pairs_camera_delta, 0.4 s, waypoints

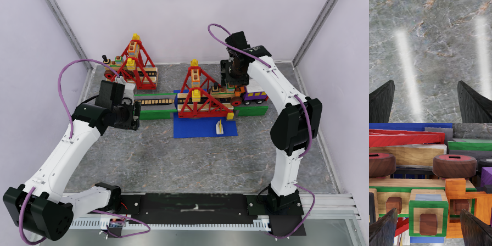R 196 -160 859, 1 -1 100, 100 -4 -1, 55. L -204 -2 776, 14 -8 99, 98 15 -12, 54. Camera 850, -3 -49 -87

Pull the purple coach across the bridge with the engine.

R: position x=+1 y=+0 z=+0 rotation rx=-0.1 ry=-0.1 rz=-0.3 grip=-38 | L: rotation rx=+0.2 ry=+0.1 rz=+0.3 grip=+1
